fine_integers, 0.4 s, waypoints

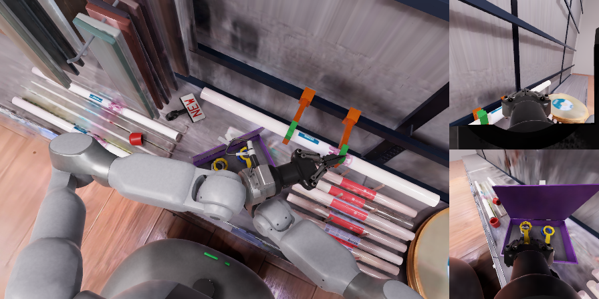R 435 92 75, 31 58 -76, 85 -53 -6, 16. L 513 -152 467, 72 -67 -18, -68 -73 0, 0. Camera 181 -19 1291, 26 13 -96, 45 -89 0
43502,9245,7459,-23114,-12546,-8182,1559,51259,-15157,46691,19595,-7744,16366,0

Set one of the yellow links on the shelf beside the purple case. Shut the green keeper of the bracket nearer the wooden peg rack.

42657,283,11927,-26547,-5235,-8625,0,50666,-15251,47685,19601,-7763,16334,0
